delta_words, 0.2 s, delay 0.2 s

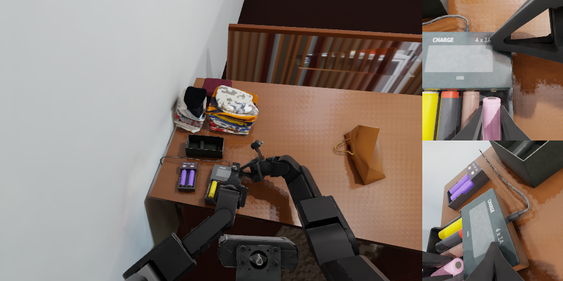R 100 827 527, -87 46 15, 41 53 74, 0. L 70 832 453, 16 77 62, 97 0 -25, 17. Camera 871, -1 77 63, 100 1 0

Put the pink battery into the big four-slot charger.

R right 5 down 22 near 11 tipnear 3 tipright 1 L right 4 down 11 away 9 tipnear 11 tipleft 3 close 17
